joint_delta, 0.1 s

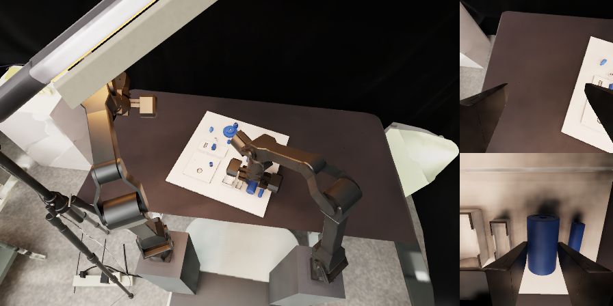R joints 43 109 74 -54 2 59, 257 -19 38, 5 -1 -100, -28 -96 0, 27. L joints 26 84 93 -65 11 16, 335 378 284, 58 7 -81, 12 -99 0, 79. Camera -165 42 848, 56 3 -83, 11 -99 3

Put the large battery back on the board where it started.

R500500496502501504517 L500500500500500500501
